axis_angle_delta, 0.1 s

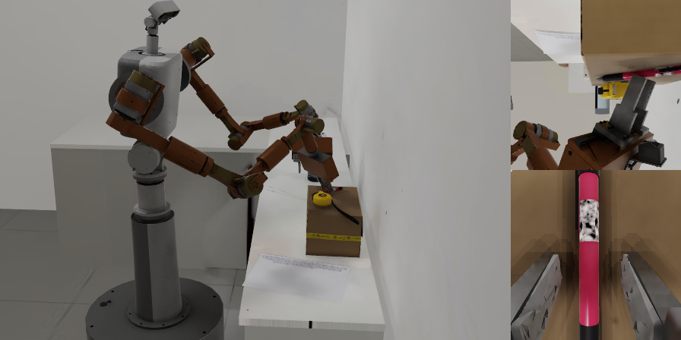R 656 4 175, 35 24 -91, 58 -82 1, 27. L 602 132 194, 0 -87 -50, 100 0 1, 84. Base. Head -10 50. Camera 569 -1910 934, -8 94 -34, 100 9 0

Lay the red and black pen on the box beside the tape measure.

right position: -0.1 0.1 1.2; rotation: 0.03 -0.09 1.00 0.2; gripper: 2.6
left position: 0.0 0.0 0.0; rotation: -0.55 -0.56 -0.62 0.1
base: 0.0 0.0 0.0
head: 0.1 -0.1
